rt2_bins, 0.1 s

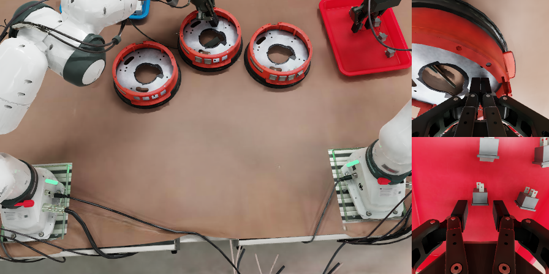R 524 -608 27, -13 -3 -99, 24 -97 0, 38. L 568 -73 48, -11 -39 -92, 94 -33 3, 0. Camera -249 8 1085, 34 -2 -94, -7 -100 0

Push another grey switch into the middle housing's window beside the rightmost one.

0 128 128 128 129 128 128 255 128 128 128 128 128 128 255
